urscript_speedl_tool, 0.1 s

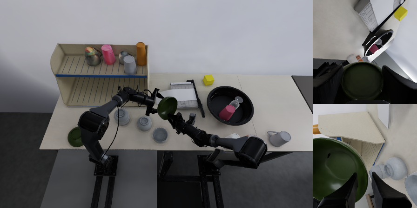R 97 832 414, -65 26 71, 9 96 -28, 25. L 51 799 478, 84 54 7, 34 -62 71, 70. Camera 1017, 2 86 52, 100 -2 0

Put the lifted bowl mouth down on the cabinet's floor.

speedl(in_tool([0.001, 0.007, -0.127, -0.01, -0.02, 0.01]), a=5) # right
rq_move(189) # right
speedl(in_tool([0.084, -0.022, -0.025, 0.08, 0.41, 0.30]), a=5) # left
rq_move(181) # left
